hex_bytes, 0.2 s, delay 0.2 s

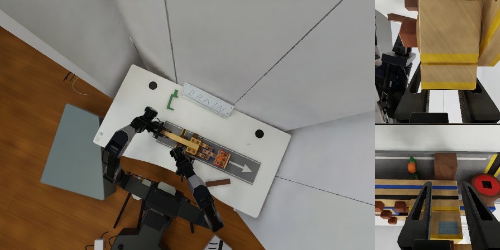R -3 1358 -53, 11 97 23, -91 1 41, 38. L -114 1302 79, 80 49 -36, 41 0 91, 31. Camera 1430, 0 99 11, 100 0 0

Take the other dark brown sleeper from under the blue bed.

7FE7F88B28078048019C6800800800800800800FFF
